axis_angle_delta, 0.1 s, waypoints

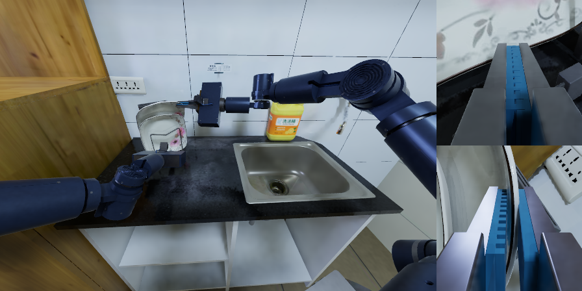R 730 -113 404, 54 84 -5, 59 -33 74, 5. L 712 -48 206, 84 -34 -41, -38 -93 0, 0. Base. Head -23 32. Camera 143 -29 572, 79 -33 -52, -38 -92 1

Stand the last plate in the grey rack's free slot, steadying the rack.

right position: 0.1 0.1 -0.1; rotation: 0.12 0.99 0.06 0.7; gripper: 0.0
left position: 0.0 0.0 0.0; rotation: 0.77 -0.30 -0.56 0.4
base: 0.0 0.0 0.0
head: 0.1 -0.1
